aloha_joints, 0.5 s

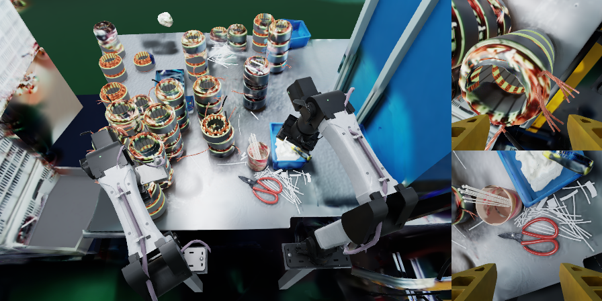R joints 16 81 91 -81 2 48, 277 -153 264, 31 7 -95, -50 -83 -22, 46. L joints 29 61 69 -86 3 94, 159 310 224, 22 6 -97, -88 -43 -22, 59. Camera -183 48 898, 57 0 -82, -3 -100 -3
[0.513, 1.063, 1.212, -1.503, 0.058, 1.634, 0.63, 0.279, 1.411, 1.580, -1.415, 0.026, 0.846, 0.49]

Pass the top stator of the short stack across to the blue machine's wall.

[0.538, 1.032, 1.184, -1.499, 0.046, 1.735, 0.62, 0.312, 1.425, 1.577, -1.401, 0.042, 0.952, 0.49]
